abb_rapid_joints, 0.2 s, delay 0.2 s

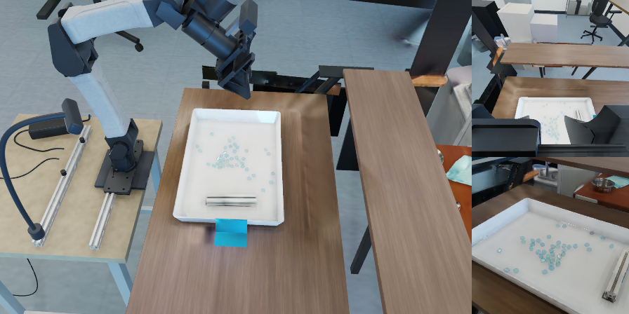R joints 0 77 92 -56 1 0, 337 0 238, 76 0 -65, 0 -100 0, 73. Camera 354 -769 814, -3 68 -73, 100 6 1
MoveAbsJ [0.5,76.7,91.9,-55.7,0.7,0.1], vmax, fine, tool0;
g_MoveTo 73.4;

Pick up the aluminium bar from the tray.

MoveAbsJ [-4.9,75.8,88.2,-55.9,-3.6,-3.8], vmax, fine, tool0;
g_MoveTo 46.3;
